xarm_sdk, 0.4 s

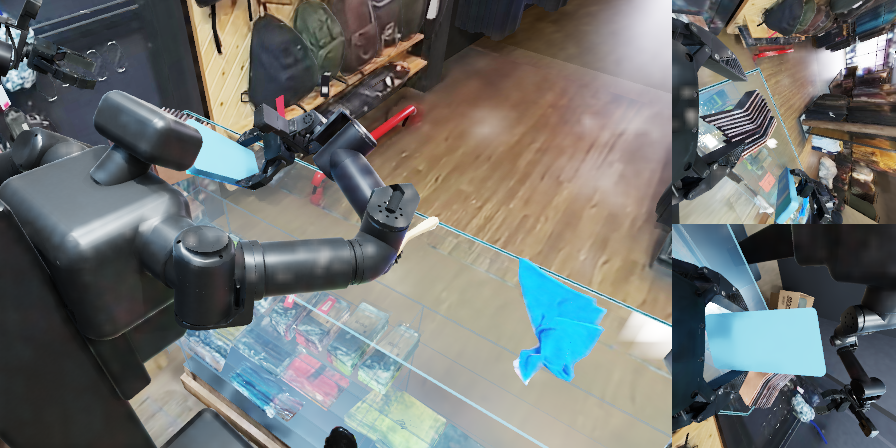R 330 129 135, -45 72 -52, 62 68 40, 98. L 261 550 250, 71 -41 -58, -48 -88 3, 103. Camera -227 -675 845, 55 47 -69, 66 -76 0
right.set_servo_cartesian([329.5, 128.6, 135.0, 142.3, -48.7, 167.7])
right.set_gripper_position(806)
left.set_servo_cartesian([260.8, 550.1, 250.1, 177.1, -54.8, -26.5])
left.set_gripper_position(850)

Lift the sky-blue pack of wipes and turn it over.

right.set_servo_cartesian([333.9, 132.2, 219.6, 80.8, -64.4, 207.8])
right.set_gripper_position(471)
